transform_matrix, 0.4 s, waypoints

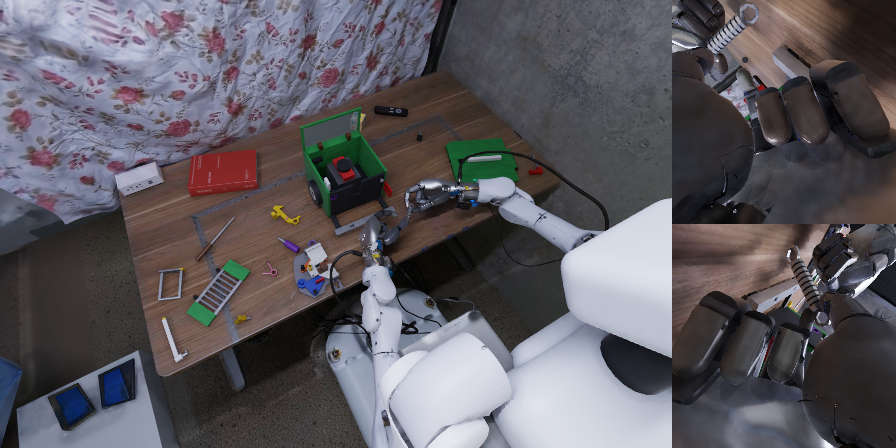R 438 -128 87, -31 90 -32, -93 -21 31, 10, tips -57 -151 228, -58 -171 227, -25 -142 141, -5 -144 132, 11 -151 128. L 425 -81 83, 7 -95 -31, 89 20 -40, 25, tips -70 146 215, -70 183 219, -35 149 126, -22 154 116, -3 163 109. Camera 30 341 963, 46 -23 -86, -45 -89 0
right matrix: -0.212 -0.928 -0.306 0.438 -0.388 -0.208 0.898 -0.128 -0.897 0.309 -0.316 0.087; gripper: 0.010; thumb: -0.057 -0.151 0.228; index: -0.058 -0.171 0.227; middle: -0.025 -0.142 0.141; ring: -0.005 -0.144 0.132; little: 0.011 -0.151 0.128
left matrix: -0.442 0.894 0.075 0.425 0.251 0.203 -0.946 -0.081 -0.861 -0.399 -0.314 0.083; gripper: 0.025; thumb: -0.070 0.146 0.215; index: -0.070 0.183 0.219; middle: -0.035 0.149 0.126; ring: -0.022 0.154 0.116; little: -0.003 0.163 0.109

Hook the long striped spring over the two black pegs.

right matrix: 0.067 -0.935 -0.348 0.402 -0.514 -0.331 0.791 -0.077 -0.855 0.126 -0.503 0.091; gripper: 0.000; thumb: -0.058 -0.151 0.228
left matrix: -0.313 0.945 -0.097 0.433 0.499 0.076 -0.863 -0.018 -0.808 -0.319 -0.495 0.094; gripper: 0.017; thumb: -0.068 0.149 0.214; index: -0.069 0.181 0.218
